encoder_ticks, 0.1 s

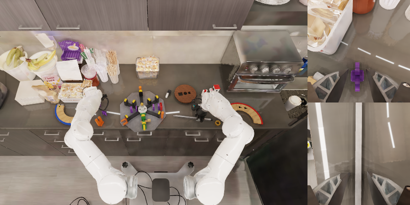R joints -152 57 115 -71 62 8 54, 498 -268 14, 2 17 -99, 99 -11 0, 29. L joints 160 49 -125 -56 -153 35 25, 616 445 51, 43 18 -89, 39 -92 0, 31. Camera -111 26 1234, 51 1 -86, 1 -100 -1
313,2698,3351,1237,2748,2135,2665,29,3867,2604,629,1406,302,2443,2332,31

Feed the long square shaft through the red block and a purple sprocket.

313,2699,3353,1237,2750,2136,2663,28,3867,2604,629,1406,302,2443,2332,30
